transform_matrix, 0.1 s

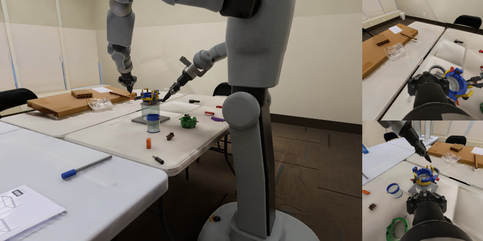R 456 -33 115, 59 38 -71, 54 -84 0, 12. L 630 25 149, 33 -54 -77, -85 -52 0, 0. Camera -246 975 371, 49 -82 -29, -86 -51 0
right matrix: 0.598 0.542 0.591 0.456 0.387 -0.841 0.379 -0.033 0.702 0.002 -0.712 0.115; gripper: 0.012
left matrix: 0.401 -0.853 0.335 0.630 -0.657 -0.522 -0.543 0.025 0.638 -0.002 -0.770 0.149; gripper: 0.000

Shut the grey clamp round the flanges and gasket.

right gripper: 0.000
left matrix: 0.395 -0.857 0.330 0.633 -0.660 -0.515 -0.547 0.024 0.639 -0.002 -0.769 0.145
